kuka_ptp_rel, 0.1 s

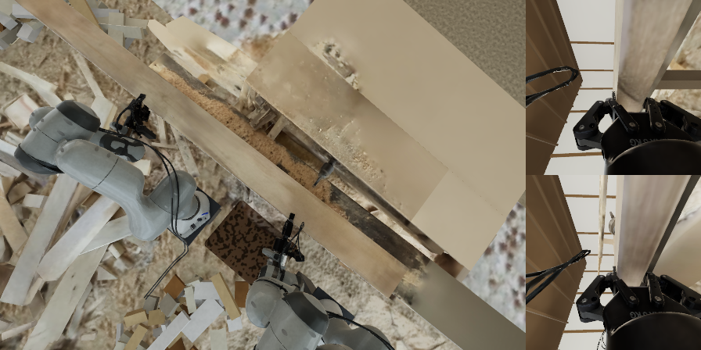R joints 91 43 0 -144 -109 89 98, 248 5 27, 94 34 -2, -2 -2 -100, 53. L joints 91 47 -1 -125 -110 95 83, 245 911 27, 94 35 -4, -3 -2 -100, 53. Camera 196 127 1094, 11 9 -99, 63 -78 0

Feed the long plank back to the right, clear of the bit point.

R: PTP_REL {A1 0.03, A2 -0.01, A3 0.05, A4 -0.21, A5 0.08, A6 -0.07, A7 0.19}
R: GRIP(12.9)
L: PTP_REL {A1 0.00, A2 -0.10, A3 -0.02, A4 -0.29, A5 -0.01, A6 -0.03, A7 0.16}
L: GRIP(12.5)
